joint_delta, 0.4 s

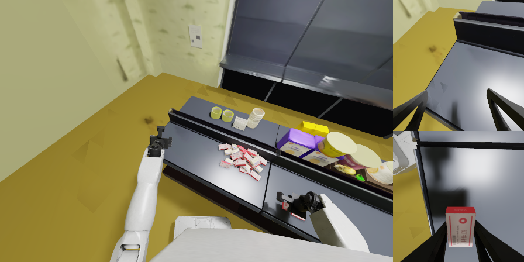R joints 37 -30 -13 105 51 -21 73, 228 -465 66, -1 0 -100, 91 -42 -1, 38. L joints -5 9 1 -96 0 40 1, 605 294 178, 79 7 -61, -1 -99 -14, 89. Torso joints -135. Base. Camera 158 60 896, 58 1 -82, 2 -100 0

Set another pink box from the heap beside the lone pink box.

R494500517481493502483498 L500500500500500500500499 B500500500
